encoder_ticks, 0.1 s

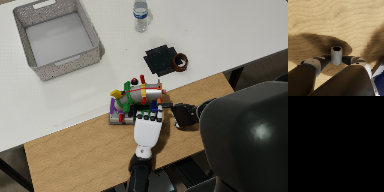R joints -62 -46 84 -19 -57 -6 40, 387 -136 7, 23 -5 -97, 21 98 0, 17, tips -21 56 216, -15 90 209, -21 60 145, -42 70 137, -64 81 133. L joints -15 0 -28 11 99 5 54, 405 -45 172, 62 -78 1, 3 3 100, 11, tips 25 102 182, 18 136 181, 26 99 132, 45 106 120, 66 117 112. Camera -4 184 1107, 44 -18 -88, -38 -93 0
1343,1527,3009,1827,1399,1984,2503,17,-21,56,216,-15,90,209,-21,60,145,-42,70,137,-64,81,133,1878,2046,1733,2178,3172,2103,2659,11,25,102,182,18,136,181,26,99,132,45,106,120,66,117,112

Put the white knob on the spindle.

1330,1506,3003,1799,1418,1983,2513,0,-21,56,216,-15,90,209,-21,60,145,-42,70,137,-64,81,133,1878,2046,1733,2178,3172,2103,2659,0,25,102,182,18,135,181,26,99,132,45,106,120,66,117,112
